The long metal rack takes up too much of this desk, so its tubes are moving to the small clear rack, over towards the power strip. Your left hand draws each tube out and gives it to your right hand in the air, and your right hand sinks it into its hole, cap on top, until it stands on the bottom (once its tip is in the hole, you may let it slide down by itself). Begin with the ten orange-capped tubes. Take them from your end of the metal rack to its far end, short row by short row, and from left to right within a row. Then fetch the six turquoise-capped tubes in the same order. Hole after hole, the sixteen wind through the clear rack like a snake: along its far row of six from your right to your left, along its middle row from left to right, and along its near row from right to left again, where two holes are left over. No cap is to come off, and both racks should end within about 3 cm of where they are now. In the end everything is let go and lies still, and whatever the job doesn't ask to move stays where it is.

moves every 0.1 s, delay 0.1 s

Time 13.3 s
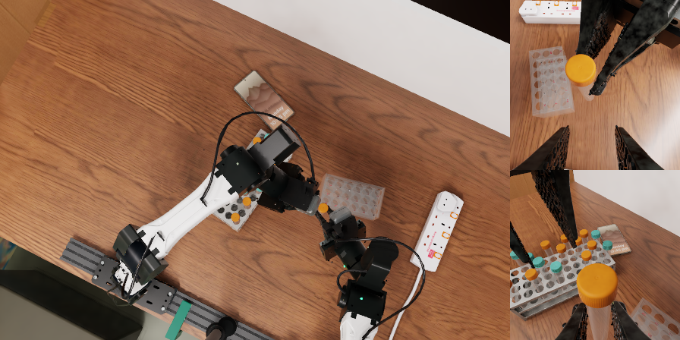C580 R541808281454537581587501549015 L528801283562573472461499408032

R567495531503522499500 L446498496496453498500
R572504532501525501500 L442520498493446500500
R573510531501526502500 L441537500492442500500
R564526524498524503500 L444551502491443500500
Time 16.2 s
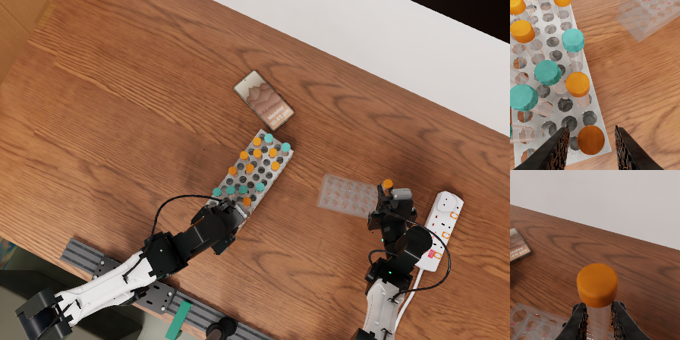C580 R579826296494534594600500506015 L492831280556571543563496423032

R503509502500499499500 L502515500497500504500
R501513501498498500500 L502509500498500502500
R500514501 L501505500
R500509501 L501503500
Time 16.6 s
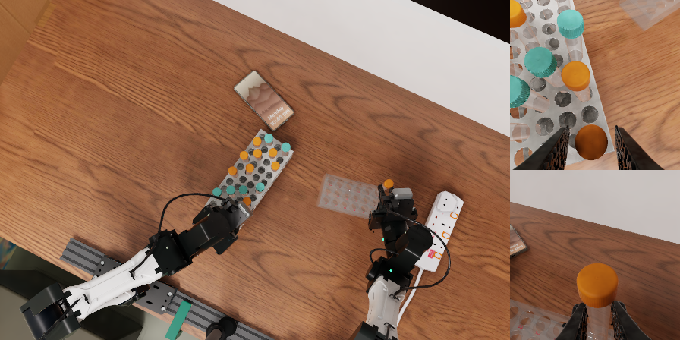C580 R580830297494535593600501506015 L492835280553574541564497423032

R499506501500498499500 L502503500
R498502500 L502502500
R498500500 L502502500
R498499500501497499500 L501502500
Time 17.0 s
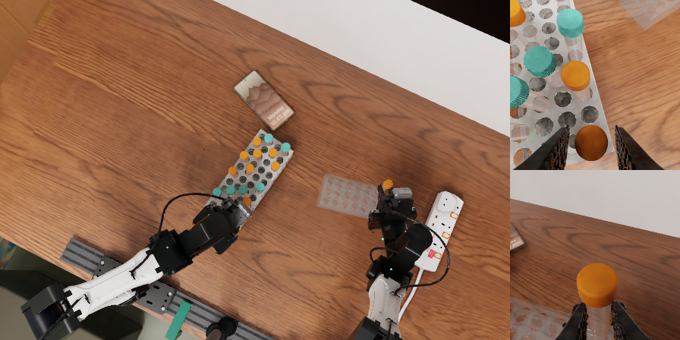C580 R581832297494536593600502506015 L492835280553574541564497423032

R498499500
R498499500501497499500
R497499501501497498500
R498498501
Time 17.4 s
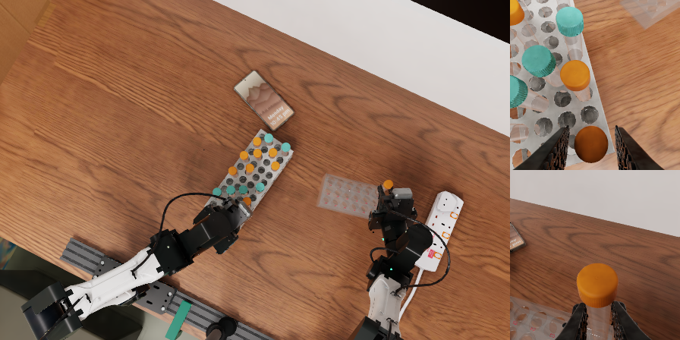C580 R581832297493536593600502506015 L492836280553575541564497423032

R498498501
R499498501
hold
hold
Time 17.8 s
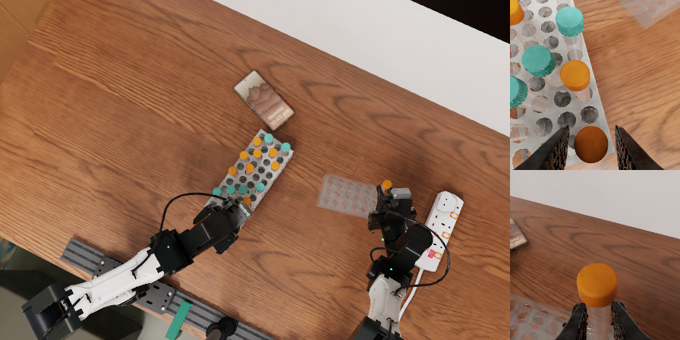C580 R580832297492536593600501508015 L492836280553575541564497423032

hold
hold
R501499501500501500524 L500500500500500500495
R501499501500501500524 L500500500500500500495
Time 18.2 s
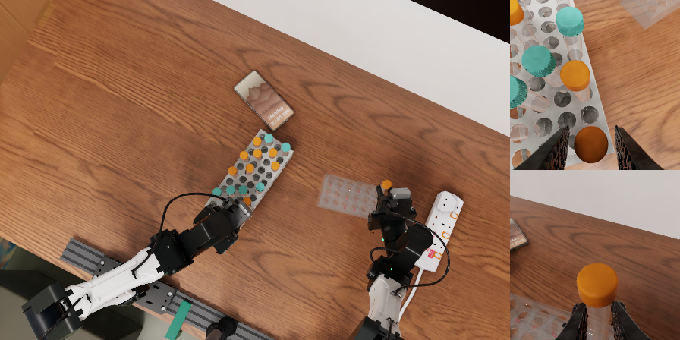C580 R580832297492536593600501508020 L492836280553575541564497423031

R501499500500501500513 L500500500500500500492
L500500500500500500492
L500500500500501500492
L500500500500501500492
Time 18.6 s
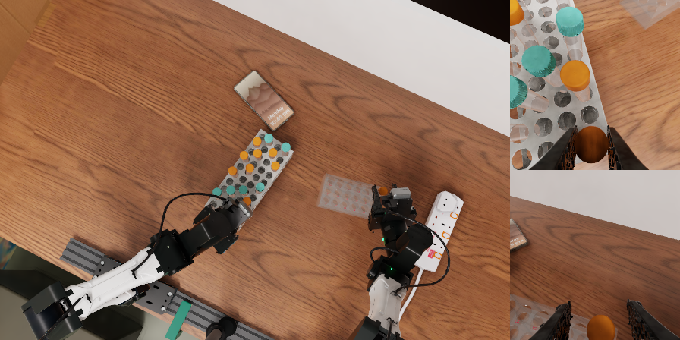C580 R580832297492536593600500508038 L492836280553575541564497423021

L501500499500501500492
L501500499500500500495
L500500500500500500495
R501492502 L503488502501500498506
